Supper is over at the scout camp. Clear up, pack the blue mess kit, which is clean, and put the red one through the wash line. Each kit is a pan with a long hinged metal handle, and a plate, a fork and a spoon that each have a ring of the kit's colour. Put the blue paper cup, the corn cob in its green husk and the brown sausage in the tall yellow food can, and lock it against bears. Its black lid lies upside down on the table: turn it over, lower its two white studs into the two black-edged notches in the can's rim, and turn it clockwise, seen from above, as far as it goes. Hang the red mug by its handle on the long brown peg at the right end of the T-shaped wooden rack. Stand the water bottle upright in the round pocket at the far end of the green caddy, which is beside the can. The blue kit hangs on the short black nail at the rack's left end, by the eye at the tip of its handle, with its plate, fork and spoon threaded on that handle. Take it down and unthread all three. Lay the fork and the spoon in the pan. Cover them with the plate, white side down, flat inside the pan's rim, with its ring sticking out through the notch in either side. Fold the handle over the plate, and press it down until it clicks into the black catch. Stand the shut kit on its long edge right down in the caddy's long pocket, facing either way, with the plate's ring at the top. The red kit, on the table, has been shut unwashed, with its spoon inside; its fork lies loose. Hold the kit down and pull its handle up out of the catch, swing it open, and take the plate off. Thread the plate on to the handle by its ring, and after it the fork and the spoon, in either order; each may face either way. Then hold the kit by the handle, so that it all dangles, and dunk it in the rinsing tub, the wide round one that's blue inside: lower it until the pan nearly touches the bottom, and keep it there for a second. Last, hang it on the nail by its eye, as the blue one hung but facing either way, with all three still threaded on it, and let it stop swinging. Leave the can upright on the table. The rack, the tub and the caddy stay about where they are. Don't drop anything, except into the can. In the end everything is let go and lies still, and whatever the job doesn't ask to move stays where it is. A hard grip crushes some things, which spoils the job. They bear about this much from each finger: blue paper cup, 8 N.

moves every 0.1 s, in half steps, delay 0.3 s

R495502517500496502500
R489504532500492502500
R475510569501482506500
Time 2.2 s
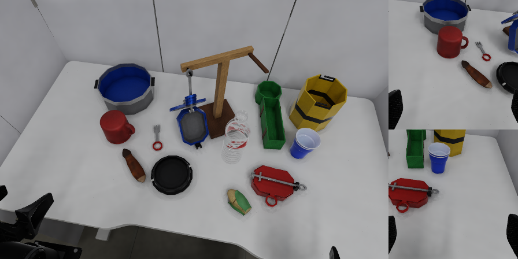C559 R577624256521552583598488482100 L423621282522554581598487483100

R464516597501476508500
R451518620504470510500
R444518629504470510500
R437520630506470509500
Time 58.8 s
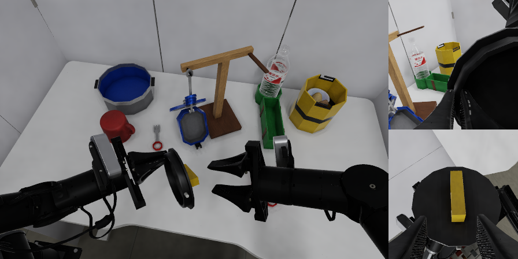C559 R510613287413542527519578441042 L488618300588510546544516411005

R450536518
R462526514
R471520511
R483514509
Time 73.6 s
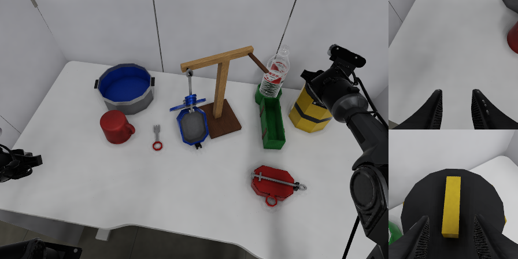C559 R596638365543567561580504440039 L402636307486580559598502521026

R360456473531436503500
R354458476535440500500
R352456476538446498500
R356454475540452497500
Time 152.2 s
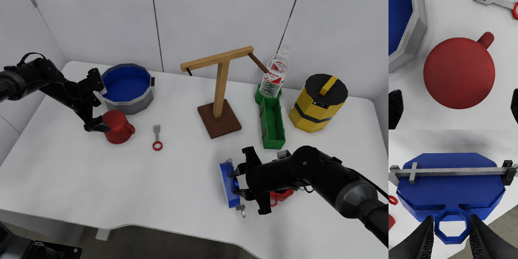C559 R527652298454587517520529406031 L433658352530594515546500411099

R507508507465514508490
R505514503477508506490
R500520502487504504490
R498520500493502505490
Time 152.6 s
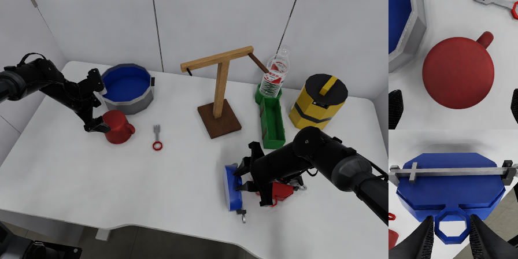C559 R529654299452588502508506400031 L433658352530594515546499411099

R498518502497502505490
R498510502
hold
hold
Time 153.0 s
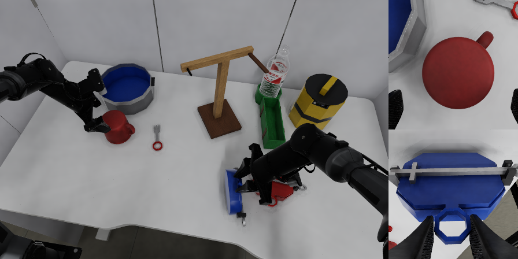C559 R530658300451587496505499400031 L433658352530594515546499411099

hold
hold
hold
hold
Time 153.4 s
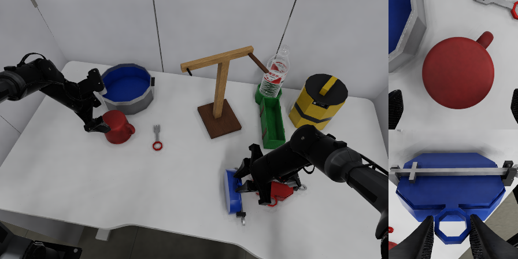C559 R530659300451587497505499400031 L433658352530594515546499411099

R497498496
R499498496
R499498496498498500520
R499500496498498500519
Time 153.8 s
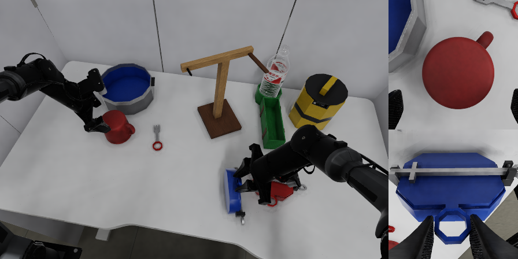C559 R530659300450587497504499400031 L433658352530594515546499411099

R500500498498498500516
hold
hold
hold
hold
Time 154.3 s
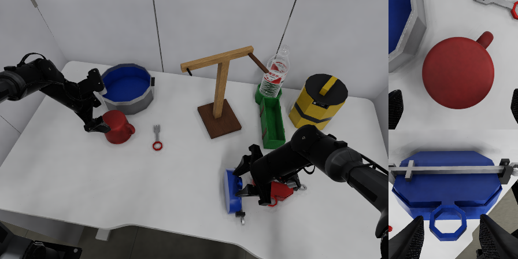C559 R530659299449586495504497400049 L433658352530594515546499411099

R509484505
R517470503
R523462502504498497485
R524460500506496497485
R514470498511490492492
R505482495514482488500
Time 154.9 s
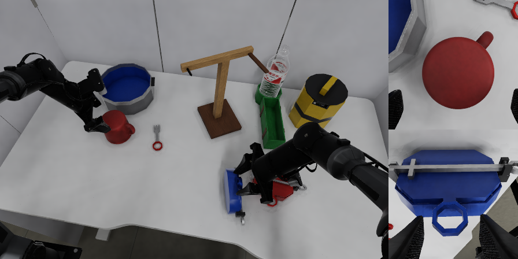C559 R531657300449586495505497400046 L433658352530594515546499411099

R499490494517478483500
R497492494521474482500
R498494498523474482500
R498496500523476482500
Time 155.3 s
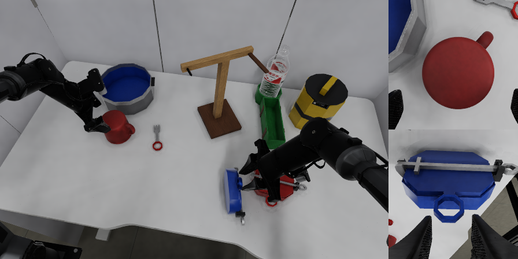C559 R533653299452588496511501401034 L433658352530594515546499411099

R498498500521476482500
R500498500519476483500
R500498498520476485500
R500498498520478485500
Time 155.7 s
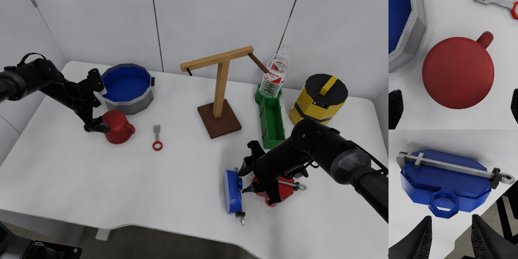C559 R532652298460591497523507403034 L433658352530594515546499411099

R500498498520478487500
R499500496520478485500
R501500496518478485500
R501498496518478485500
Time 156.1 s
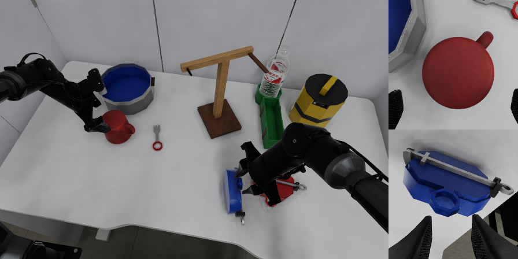C559 R532652298468595501538513408034 L433658352530594515546499411099

R502498498518478487500
R500498498518476487500
R500500498520476487500
R500498498520476485500
